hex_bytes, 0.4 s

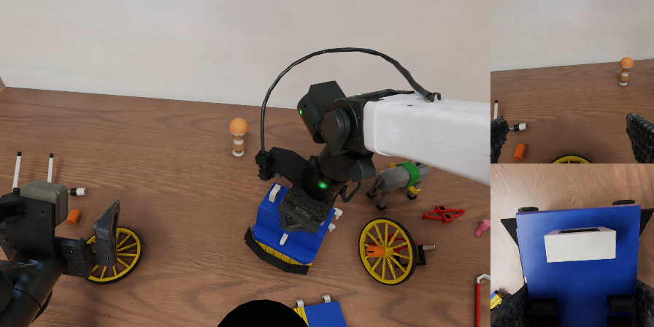R 102 462 339, -24 96 14, 48 -1 88, 65. L -226 379 282, 11 13 99, 99 8 -12, 92. Camera 567, 2 71 70, 100 -3 0

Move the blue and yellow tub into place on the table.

8037FD80B7FF7F57FB800800800800800800800019
